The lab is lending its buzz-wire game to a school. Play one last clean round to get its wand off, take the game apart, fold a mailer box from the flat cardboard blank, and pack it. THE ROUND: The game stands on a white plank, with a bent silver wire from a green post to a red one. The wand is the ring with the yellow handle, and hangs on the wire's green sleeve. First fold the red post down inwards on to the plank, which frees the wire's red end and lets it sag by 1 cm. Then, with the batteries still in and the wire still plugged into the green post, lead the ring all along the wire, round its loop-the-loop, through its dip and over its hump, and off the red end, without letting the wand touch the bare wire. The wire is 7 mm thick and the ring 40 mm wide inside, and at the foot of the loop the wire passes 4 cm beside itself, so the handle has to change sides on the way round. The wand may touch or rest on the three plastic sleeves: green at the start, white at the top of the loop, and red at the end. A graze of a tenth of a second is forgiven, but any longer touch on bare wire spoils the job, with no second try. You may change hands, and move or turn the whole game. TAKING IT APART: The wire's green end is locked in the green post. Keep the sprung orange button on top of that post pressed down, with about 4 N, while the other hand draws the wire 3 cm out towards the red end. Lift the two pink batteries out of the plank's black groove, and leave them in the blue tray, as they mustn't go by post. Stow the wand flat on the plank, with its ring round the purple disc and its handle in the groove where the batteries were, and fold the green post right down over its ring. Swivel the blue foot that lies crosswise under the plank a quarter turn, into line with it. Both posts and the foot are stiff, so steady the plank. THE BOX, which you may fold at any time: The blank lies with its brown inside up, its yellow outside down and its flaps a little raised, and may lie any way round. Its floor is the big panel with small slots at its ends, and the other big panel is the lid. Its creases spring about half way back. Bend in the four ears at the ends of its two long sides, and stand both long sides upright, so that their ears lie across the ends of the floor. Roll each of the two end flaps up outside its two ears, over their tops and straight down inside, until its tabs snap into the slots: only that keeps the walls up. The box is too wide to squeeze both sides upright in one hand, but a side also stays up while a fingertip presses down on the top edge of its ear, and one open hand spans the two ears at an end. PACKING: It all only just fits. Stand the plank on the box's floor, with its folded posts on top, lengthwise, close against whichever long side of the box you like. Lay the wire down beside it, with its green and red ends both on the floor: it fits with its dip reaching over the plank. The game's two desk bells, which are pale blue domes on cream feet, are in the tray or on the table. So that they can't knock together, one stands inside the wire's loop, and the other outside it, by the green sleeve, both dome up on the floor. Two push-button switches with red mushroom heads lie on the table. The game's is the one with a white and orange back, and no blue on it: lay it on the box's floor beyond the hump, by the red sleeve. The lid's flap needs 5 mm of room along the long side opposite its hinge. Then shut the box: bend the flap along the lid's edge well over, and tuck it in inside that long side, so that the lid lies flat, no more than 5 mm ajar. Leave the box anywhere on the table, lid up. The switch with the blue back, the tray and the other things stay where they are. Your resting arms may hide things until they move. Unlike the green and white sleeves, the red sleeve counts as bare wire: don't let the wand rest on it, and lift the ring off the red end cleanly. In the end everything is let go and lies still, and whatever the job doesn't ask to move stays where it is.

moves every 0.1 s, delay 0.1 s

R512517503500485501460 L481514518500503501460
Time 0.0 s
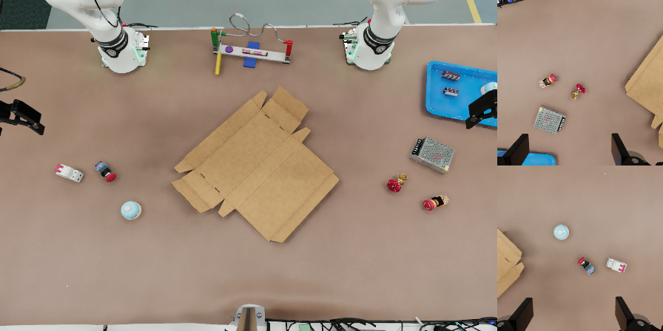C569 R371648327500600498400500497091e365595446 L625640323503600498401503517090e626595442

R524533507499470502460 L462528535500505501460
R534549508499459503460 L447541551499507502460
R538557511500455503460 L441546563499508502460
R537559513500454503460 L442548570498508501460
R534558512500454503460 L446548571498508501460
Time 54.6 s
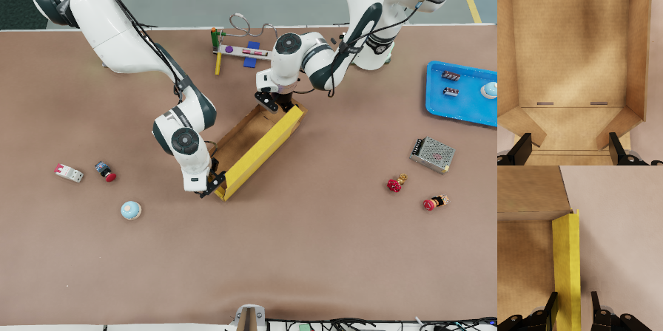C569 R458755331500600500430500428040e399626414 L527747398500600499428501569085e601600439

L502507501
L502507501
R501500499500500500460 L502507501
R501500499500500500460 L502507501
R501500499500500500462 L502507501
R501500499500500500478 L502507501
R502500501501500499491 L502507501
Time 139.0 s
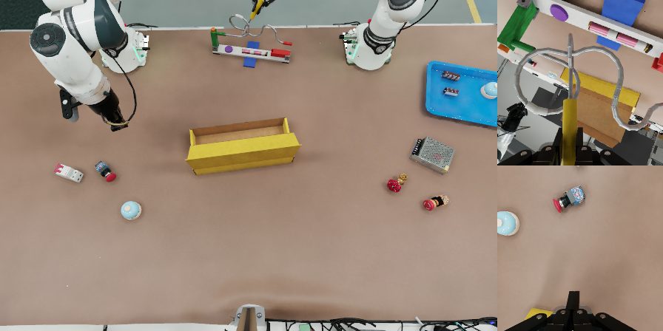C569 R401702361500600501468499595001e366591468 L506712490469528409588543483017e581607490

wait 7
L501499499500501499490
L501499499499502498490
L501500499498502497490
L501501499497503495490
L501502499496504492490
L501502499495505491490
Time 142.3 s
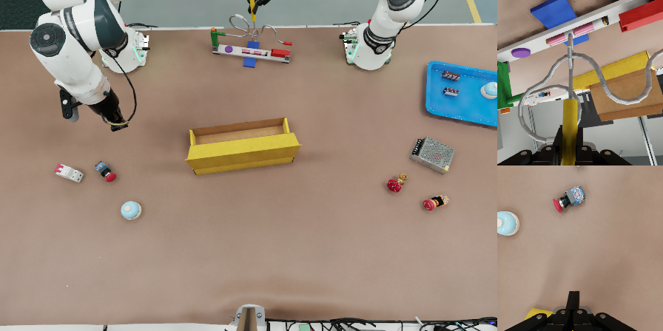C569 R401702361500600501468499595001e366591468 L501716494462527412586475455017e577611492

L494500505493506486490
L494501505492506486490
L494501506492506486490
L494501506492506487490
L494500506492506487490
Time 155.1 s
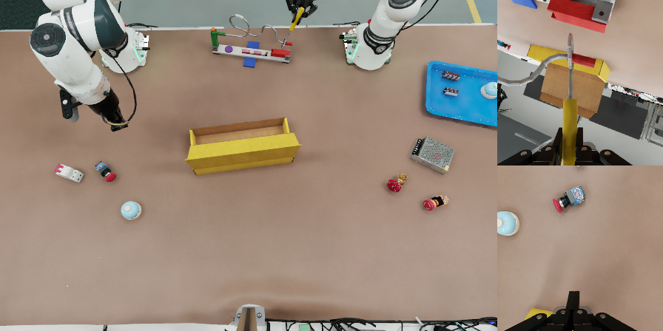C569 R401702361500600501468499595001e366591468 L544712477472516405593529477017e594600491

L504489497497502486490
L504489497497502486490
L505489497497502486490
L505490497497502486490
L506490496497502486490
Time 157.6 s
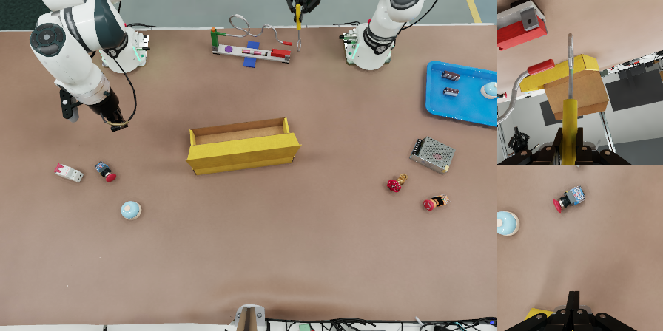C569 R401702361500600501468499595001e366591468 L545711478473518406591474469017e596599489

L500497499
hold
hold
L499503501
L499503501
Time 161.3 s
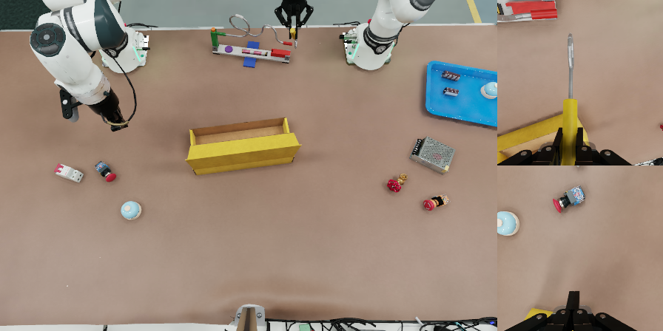C569 R401702361500600501468499595001e366591468 L538702445507587451597483484017e640591469

L467516473541481488490
L466517472539480485490
L465517471538481483490
L463516471537481482490
L463518474537482480490
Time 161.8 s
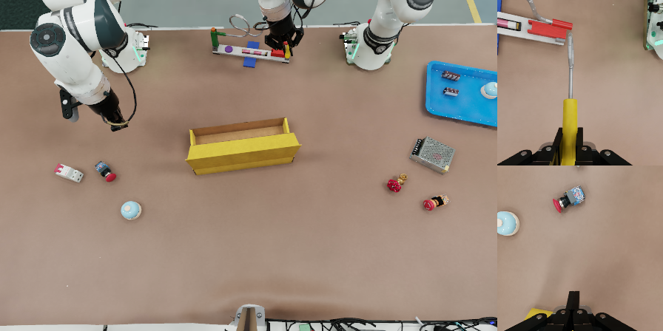C569 R401702361500600501468499595001e366591468 L533709431534594508594466500017e612594461

L463519476536482479490
L462534477527488486490
L460549477518493493490
L468566487511497499490e444547473
L478573499507498502490e461539479
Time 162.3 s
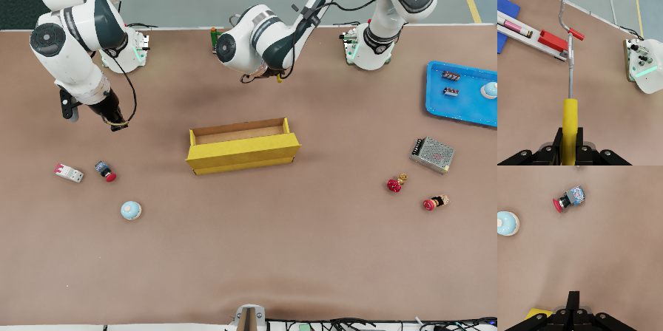C569 R401702361500600501468499595001e366591468 L526725421550576541584445501017e579609450

L481570504504499505490
L481564503503499507490
L481551502502499507490
L481541501502498507490
L484526501501498506490
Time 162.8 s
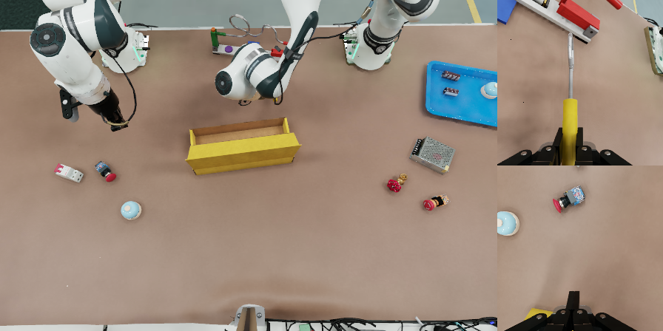C569 R401702361500600501468499595001e366591468 L526751422551575543583444499017e568621445

L487516500500499505490
L487505500500499505490
L485499500500499506490
L484496499500499506490
L484496499500499506490
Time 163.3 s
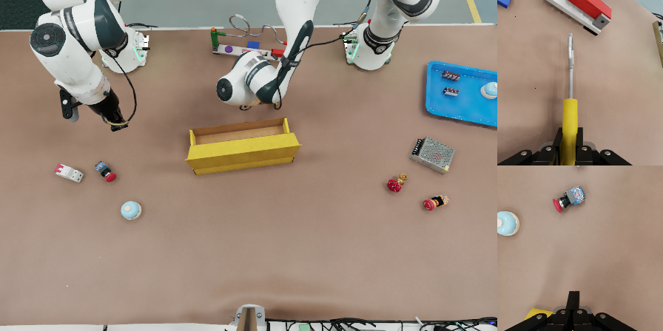C569 R401702361500600501468499595001e366591468 L526755422552574543582443499017e565625444

L485496500500499506490
L486496500501499506490
L488496501501499505490
L492496501501499504490
L497497500
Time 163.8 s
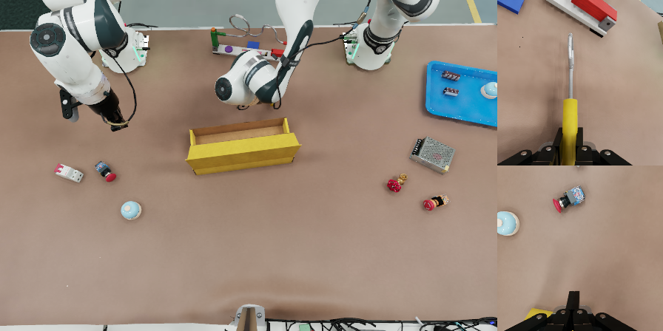C569 R401702361500600501468499595001e366591468 L522755422548576544585447499017e565625444

L500497500
L502497500
L503498501
L503499502
L503500502
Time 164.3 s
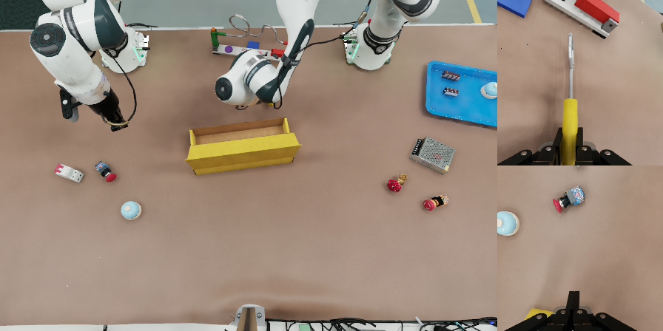C569 R401702361500600501468499595001e366591468 L521754422547577544586448500017e565624444

L503500502
L503500501
L502500501
hold
hold
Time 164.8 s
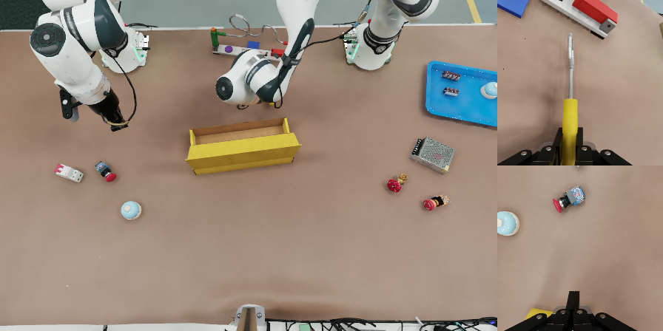C569 R401702361500600501468499595001e366591468 L523754423547576544585448500017e566624445

hold
hold
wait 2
L500500500500500500529
L500500500500500500529
L500500500500500500529
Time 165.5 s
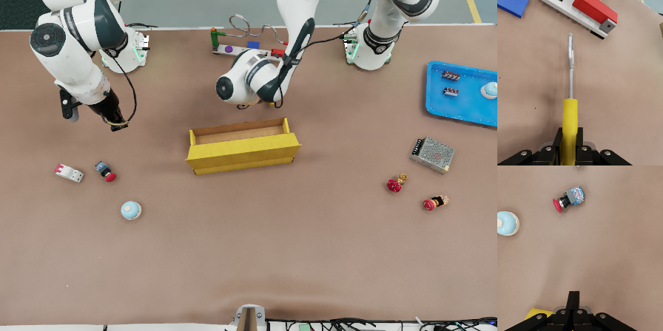C569 R401702361500600501468499595001e366591468 L522754422547577544585448500021e566624445

L500500500500500500520
L500500500500500500507
hold
hold
hold
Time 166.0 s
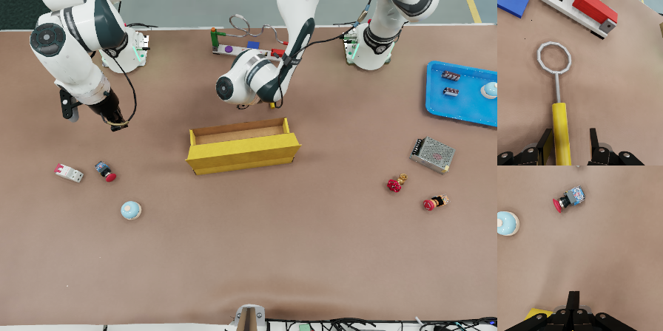C569 R401702361500600501468499595001e366591468 L522754422547577544585448500045e566624445

hold
hold
hold
hold
L501498498499500499500
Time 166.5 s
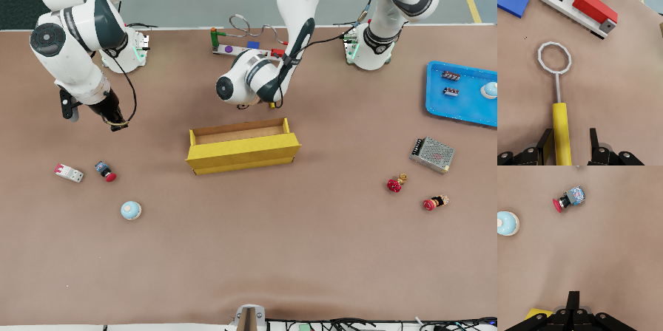C569 R401702361500600501468499595001e366591468 L522754422547577544585448500045e566623445

L502495497
L495475490
L488455483
R502499501499499499500 L484434480
R504498501499498498500 L482422479
R524501519499488498500 L490416485498501497500
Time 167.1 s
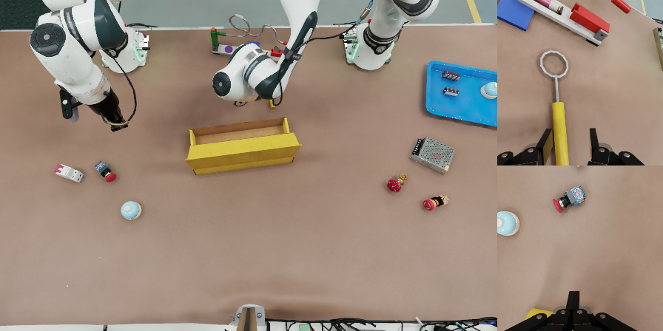C569 R401702361500600500468500595001e367591469 L518740419545577545586450500045e569619446

R544503537499479499500 L499414491497501495500
R561505553499472499500 L503425502494501498489
R568505562499469499500 L503435511491502501489e534466515
R568506563500468499500 L504455529481505508489
R566509561501468499500 L508470546473508514500
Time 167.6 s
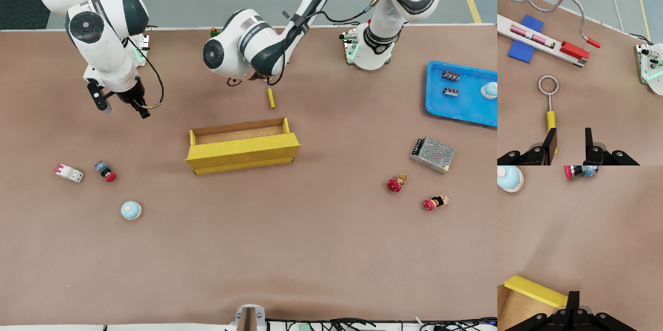C569 R422706377498600500440499580001e367591472 L514713421541581542589454500034e582608451

R566508559501468498500 L509486563466510520500
R568507557501468498500 L513493575463511523500
R567506558501467498500 L515496578462512524500
R566507558501467498500 L515498575462512524500
R560509561502468499500 L513497570462512523500
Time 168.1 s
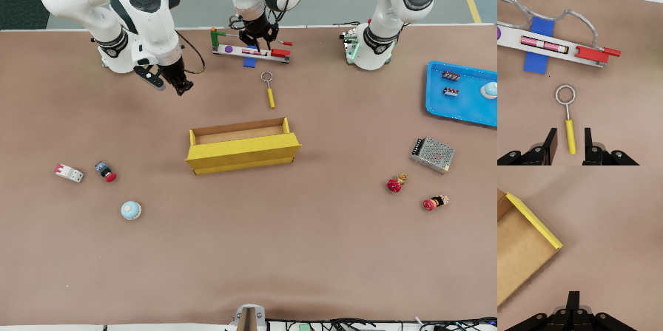C569 R446708399498600499414498550001e369591476 L514710449519598498598481501034e607593465

R554510563502468499500 L509496565461511523500
R543507566502468500500 L501497564460511522500
R534502568502468500500 L493498565460510521500
R523500572503467500500 L488504565463509520500
R514500576503467501500 L485509564465508518500
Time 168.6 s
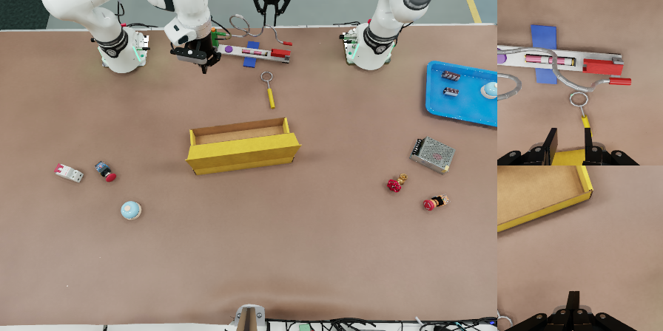C569 R463711424497600499401497512001e369592478 L519711477489586451599506488034e619591473

R501500580503466501500 L483528558477504513500
R492498582502466501500 L481545554488501508500
R483495584501466500500 L477538536495499505500
R478494585501466500500 L475524517497498503500
R481496587501467499500 L475507506497498503500
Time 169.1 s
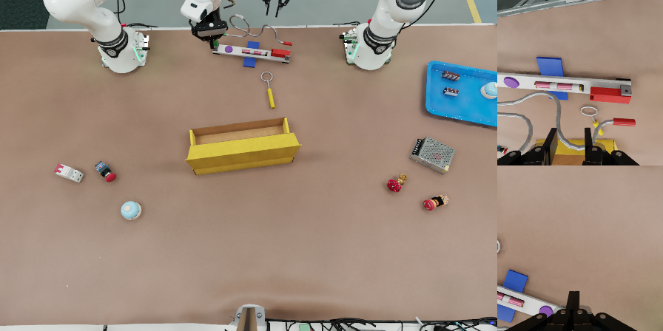C569 R463713455495600500405495470001e364592484 L521724494480576438598511482034e607593480

R485499588502469499500 L476495502498499504500
R495508581501477499500 L477489501498499505500
R503516573501484500500 L479489500497499505500
R506514547501491499500 L483492500498499504500
R507510527502497500500 L490498501
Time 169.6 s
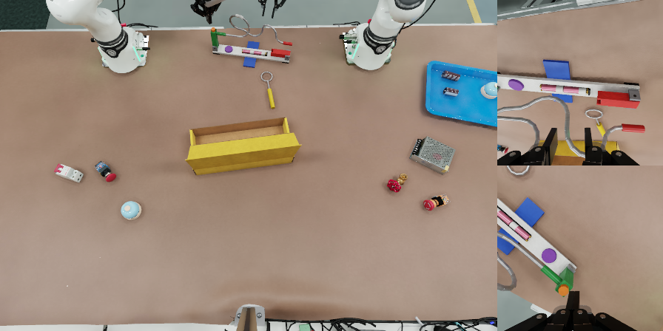C569 R461716483495600497418494444001e358593489 L516722494478574436598514483034e602595481

R506506513503500500500 L496503502
R505502507503501500500 L500505502
R505500506503501500500 L501504502
R505499505 L501502501
R505499505
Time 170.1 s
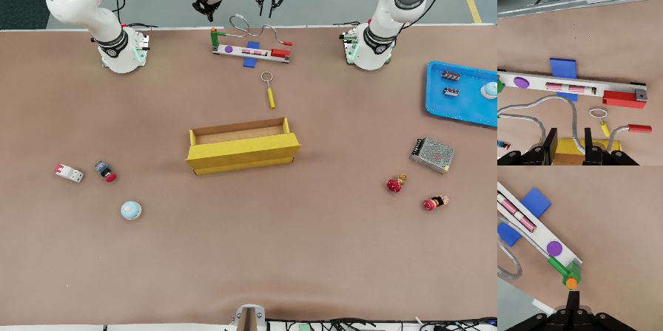C569 R461718486495600498418495443001e359593489 L515723495478574436598514484034e601595481

R504499504 L500498499
R503499503 L500498499
R501499502 L501498499
L501498500
L501498500
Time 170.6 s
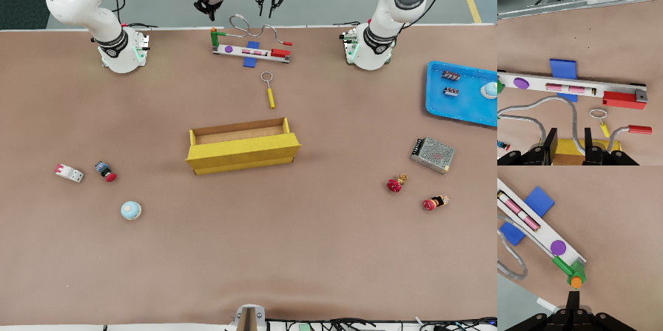C569 R463718486495600500417496444001e361593488 L515723495478574436598514484034e600595481

R498500501 L501498499
R498500501 L501498499
L501498499
L501498499
L501498499
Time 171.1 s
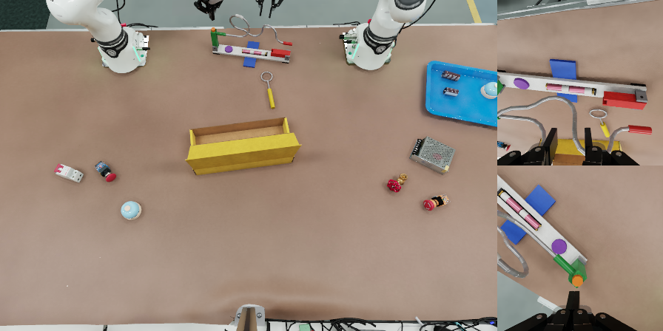C569 R463718487495600500418496443001e361593487 L515723495478574436598515484034e600595481

R499500499 L501498499
L501498499
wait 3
L502501499
L502501499
L502501499
hold
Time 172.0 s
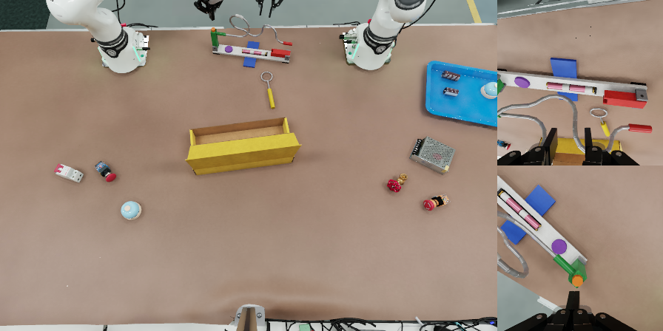C569 R463718487495600500418496443001e361593487 L515723495478573436598515484034e601595481

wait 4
R499509498 L497510494
R500518496 L494519487
R500525496 L492525481
R502528497 L491530480
R504523499 L492527486
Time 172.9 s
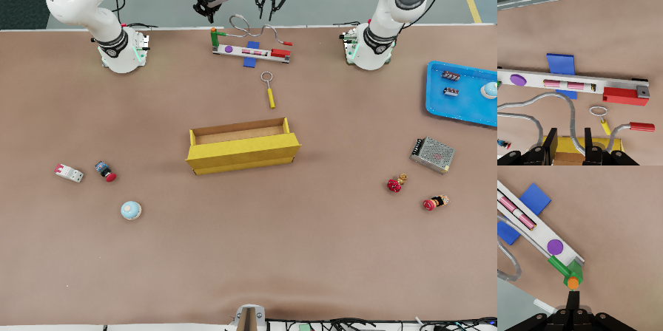C569 R461722486495600500417496444001e362593487 L515725490478573435597514482034e600595480

R505520499 L492526490
R506517498 L492524493
R507515497 L492521495503499502500
R506515496 L494518495502499501500
R506514496 L495516494
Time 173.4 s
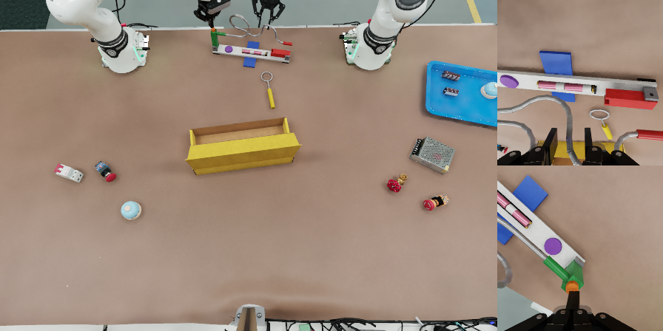C569 R461727487495600501417496444001e366592485 L513730485478573436597513482034e597596479

R506512496 L495513496
R506512496 L495512499
R506512496 L496511501
R506511496 L496511502
R505512497 L496511501
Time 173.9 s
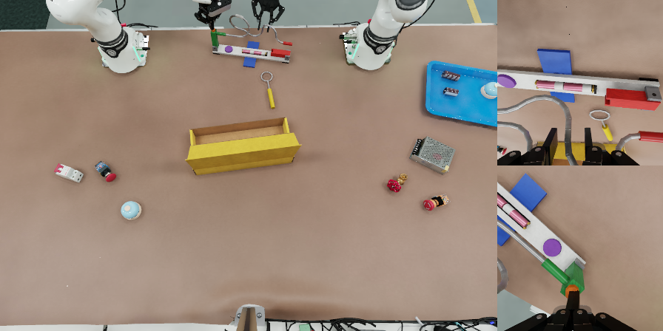C569 R461729487495600501417496445001e368592484 L513731484478573436597514482034e596597479

R503513498 L497508501
R503512498 L497505501
R503510498 L496500502
R503509498 L496498502
R503509498 L497497501
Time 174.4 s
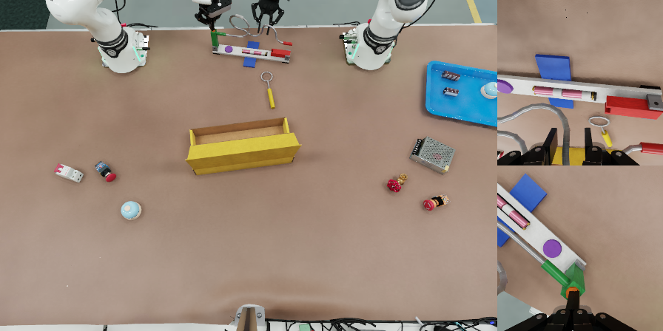C569 R461730487495600501417496445001e369592483 L513734484478574436598514483034e594598479

R503509498 L499498500
R503509498
R503509498
R503509498
R503509498
R503509498
R503509498
R503509498
R503509498
R503509498
R503509498
R503509498 L501499500499500500466
R503509498 L501499500499500500466
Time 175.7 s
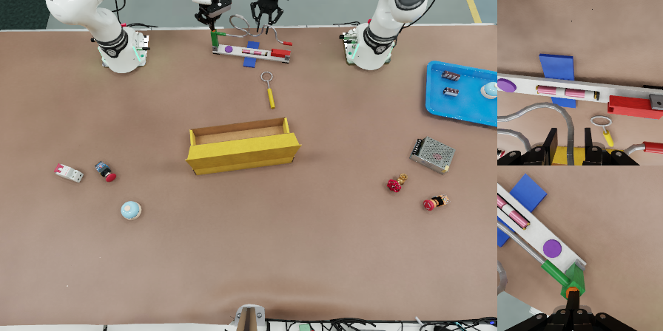C569 R461730487495600501417496445001e369592483 L512733484478574436598515483034e594598479

R503509498 L501499501499500500467
R503509498 L500500501500500500482
R503509498 L500500502500500500492
R503509498 L500500502500500500492
R503509498 L500500502500500500492
R503509498
R503509498
R503509498
R503509497
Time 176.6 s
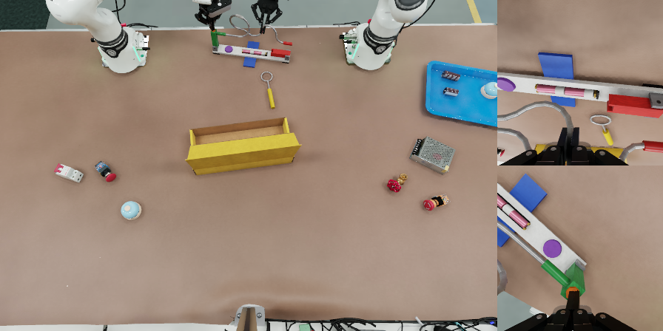C569 R461730487495600500417496444001e369592483 L512733484478573436598514483008e594598479

R502509498
R502509498
R502509498
R502509498
R502509498
R502509498
R502509498
R502509498
R502509498 L506499501
R502509498 L511498502502499501492
R502509498 L515498501
R502509498 L520497499
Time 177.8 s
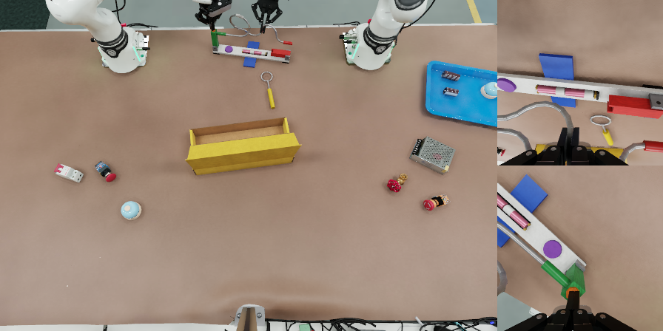C569 R462730487496600500417496444001e369592483 L513733485478573436597515483008e594598480

R502509498 L523497497
R501509497 L526496496
R499509497 L525496496
R498509498 L526496495
R497509498 L527496495
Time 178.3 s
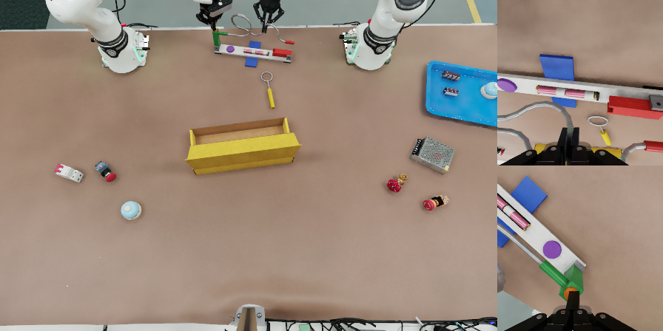C569 R463730487497600500417498444001e369592483 L515733485477573436597515483008e595597480

R497509498 L527496494
R497509498 L527496493501499499492
R497509498 L524496491
R497509498 L520496491501499499492
R497509498 L517496492
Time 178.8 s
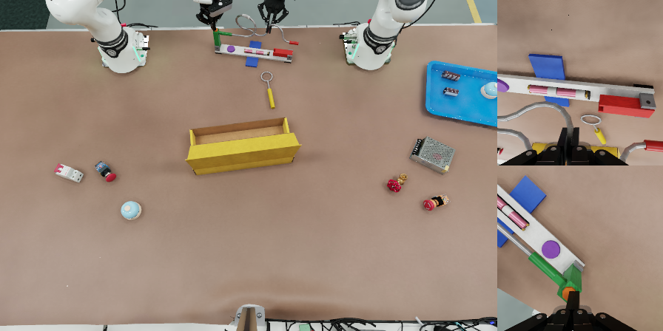C569 R463730487497600500417498444001e369592483 L519734484477573435597515482008e598596480

R497509498 L515496493
R497509498 L514496494
R497509498 L514496494
R497509498 L511495495
R497509498 L506494496
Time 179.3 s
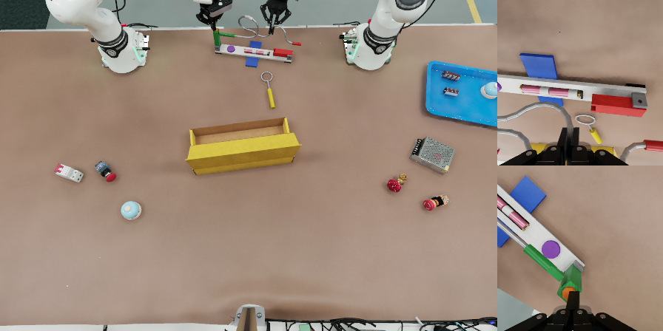C569 R463730487497600500417498444001e369592483 L522734484478573435598514483008e599596479

R497509498 L502495497
R497509498 L499497498
R497509498 L498500499
R497509498 L498502499
R497509498 L498503500
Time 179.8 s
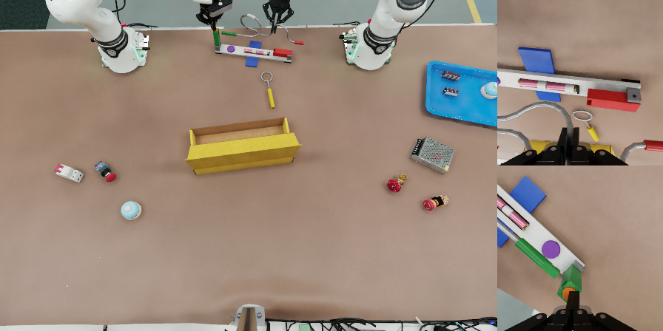C569 R463730487497600500417498444001e369592483 L523732483478573436597515483008e603594479

R497509498 L498503500
R497509498 L498503501
R497509498 L498503501
R497509498 L498503501
R497509498 L498503501
R497509498 L498503501
R497509498 L498503501
R497509498 L498502502
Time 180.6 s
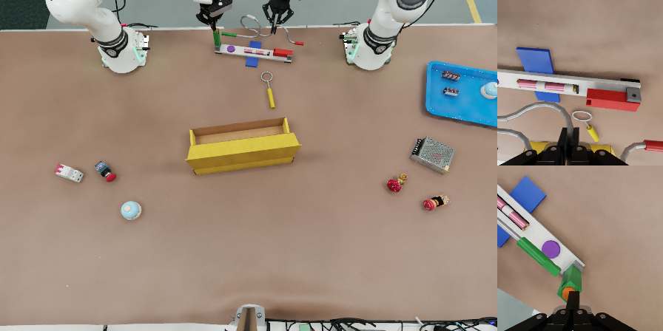C569 R463730487497600500417498444001e369592483 L523732482478574436598514483008e603594479

R497509498 L498501502
R497509498 L498500501
R497509498
R497509498
R497509498
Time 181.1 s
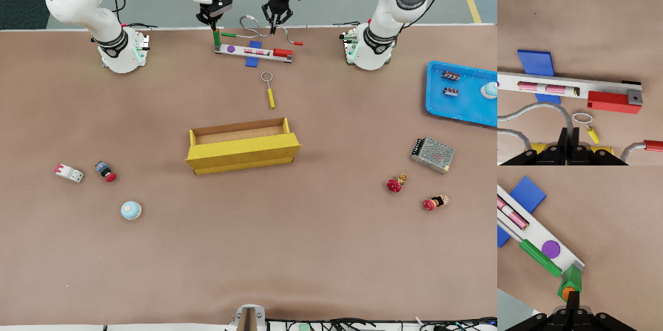C569 R463730487497600500417498444001e368592484 L523733483479574436598514484008e602595479

R497509498
R498484499
R498459500
R500446484499503502500 L502496499499501500492
R503439468498507500500 L504494498498501500492
R509453448499512499500 L510482504
R513469434501517499500 L516470511
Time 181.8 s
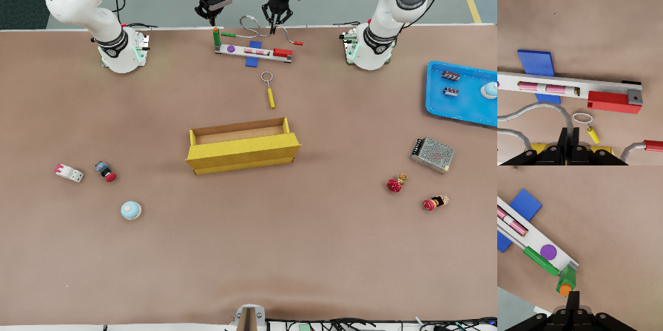C569 R463717480494600498413494450001e364592486 L523733483479574436598514483008e603594479

R515482422502519499500 L517458513498500501492
R516488416502520500500 L515450513499500502492
R513488415501520501500 L500446496501500503492
R511489418501519501500 L486446480503501503492
R502486421500520501500 L474459464517500503492
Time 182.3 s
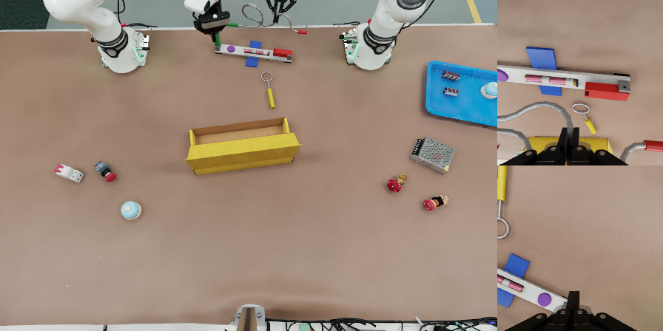C569 R467712449496600500403497476001e366592484 L524720487479575437598514484008e613592477

R494483423499521500500 L467473456530499502492
R482484427498521500500 L460488455541499501492
R474484430498522500500 L458497454546499501492
R463485434498522501500 L463501459544498500492
R471487454498515501500 L475502472531498501492
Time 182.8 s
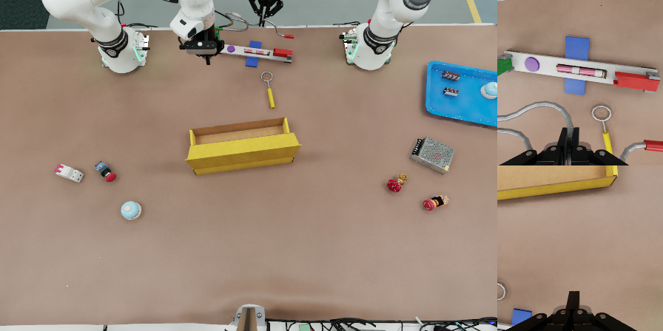C569 R460709422498600502400498504001e369592480 L508714470482596480598517494008e621590470

R465485456498515501500 L477503476528498499492
R475486473497510501500 L480503491521499499492
R462484465497512501500 L472503487526500498492
R469487475497509501500 L475503488520500498492
R455486465497512501500 L468504476528499497492
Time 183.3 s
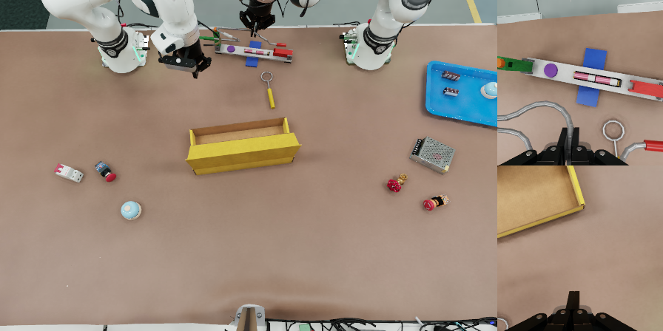C569 R452707410498600503402498519001e368592479 L502714462482598510598518502008e616591465

R446485458497516501500 L461503471535499496492
R436483449497519501500 L453502466543500496492
R433484443497520500500 L448505460546501496492
R434485443498519499500 L445510459547501495492
R454489461498513499500 L447524462540502495492
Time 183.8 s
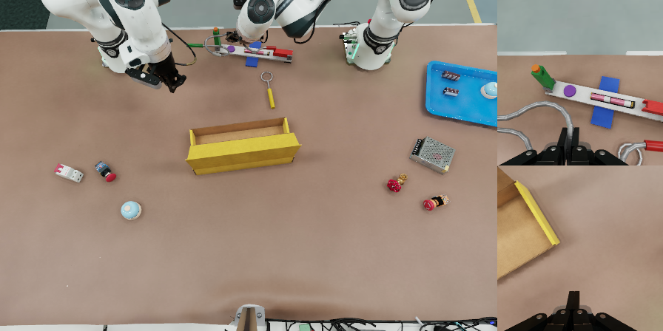C569 R431704391500600502410499544001e366592481 L490712450485577562599510512008e592601458

R473492479498506500500 L450537465534503495492e410585442
R489493493 L454560469520502497492e428584448
R497493498498498501500 L457575474511501499492
R497493499498498501500 L466573482505500500492
R497493499498498501500 L475563489503501500492
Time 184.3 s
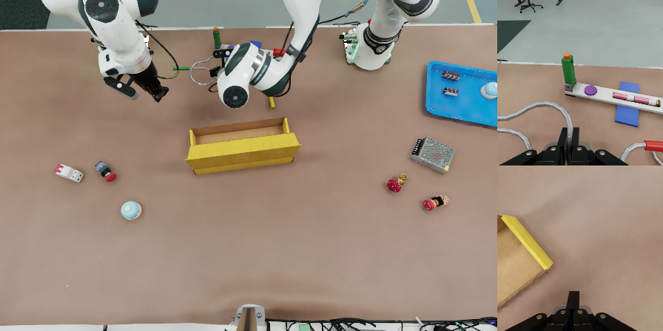C569 R425704386501600502413500550001e366592480 L476730438487559580599504513008e567623443

R497493499498498501500 L484549495
R498494500 L490538498
R499496501 L494526499
R499499501 L496519500
L497513500
